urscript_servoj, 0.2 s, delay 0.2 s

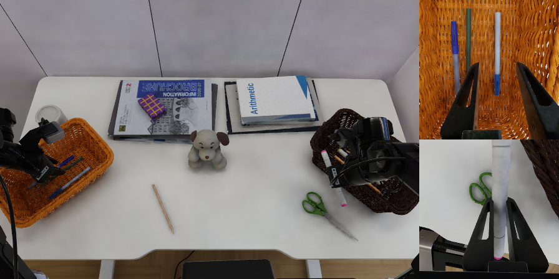R joints 0 101 -62 37 7 -10, 300 -316 126, 25 12 -96, 18 -98 -7, 14. L joints 21 118 -79 45 -21 63, 349 394 109, 23 -29 -93, -71 -70 4, 39. Camera -1 19 873, 49 -2 -87, -2 -100 2
servoj([0.0008, 1.7698, -1.0777, 0.6374, 0.1177, -0.1693]) # right
rq_move(219) # right
servoj([0.3641, 2.0623, -1.3812, 0.7869, -0.3620, 1.1071]) # left
rq_move(154) # left

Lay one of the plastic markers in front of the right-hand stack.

servoj([0.3802, 1.8162, -0.8310, 0.4020, -0.1218, 0.6490]) # right
rq_move(255) # right
rq_move(150) # left
